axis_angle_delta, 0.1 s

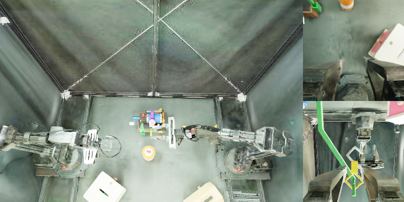R 83 3 270, -1 97 -25, -100 -1 0, 24. L 1 254 237, 0 -30 -95, -100 -1 0, 32. Camera -229 12 1245, 45 0 -89, 2 -100 1

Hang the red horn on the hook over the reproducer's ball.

right position: 0.0 -1.1 0.2; rotation: -0.70 -0.71 0.06 0.1; gripper: 2.4
left position: 0.0 0.0 0.0; gripper: 3.2
